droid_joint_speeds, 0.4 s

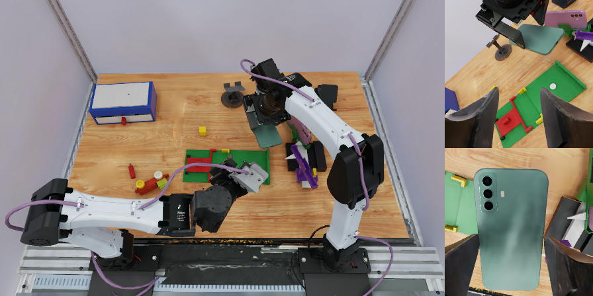R joints 29 106 100 -59 5 11, 369 -108 179, 42 13 -90, 29 -96 -1, 71. L joints -85 75 49 15 -57 20, 181 -24 270, 88 -46 -10, -45 -75 -48, 42. Camera -196 -4 958, 52 2 -85, 1 -100 -2

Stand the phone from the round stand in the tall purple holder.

[0.00, -0.01, -0.01, 0.00, 0.00, 0.00, 0.67, -0.09, 0.00, 0.09, 0.03, -0.17, 0.50, 0.53]
